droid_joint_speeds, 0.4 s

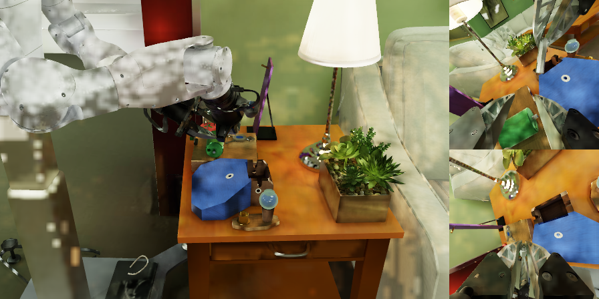R joints -46 -65 42 -75 134 39 -54, 523 25 187, 23 58 -78, -25 -74 -62, 14. L joints 89 -56 -42 -107 -19 33 36, 472 109 141, 87 -6 -50, -31 -84 -44, 38. Camera 527 -976 681, -2 87 -49, 100 3 0

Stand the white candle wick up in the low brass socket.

[-0.12, 0.33, -0.24, -0.69, -0.98, -0.12, 0.16, 1.00, -0.88, -0.10, -0.38, 0.59, -2.10, 1.07, 0.47, 0.51]
